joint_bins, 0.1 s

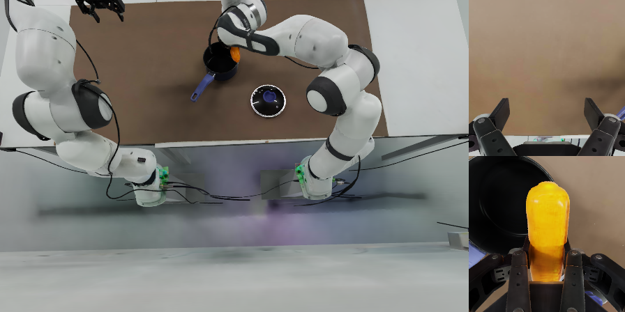R joints 27 18 10 -97 -4 115 25, 525 -29 154, 1 0 -100, 24 -97 0, 36. L joints -6 -2 5 -95 -1 90 2, 533 438 329, -7 -2 -100, 1 -100 2, 87. Camera -185 0 1137, 21 -1 -98, -4 -100 0

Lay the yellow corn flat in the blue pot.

131 134 129 133 127 129 131 0 128 128 128 128 128 128 128 254
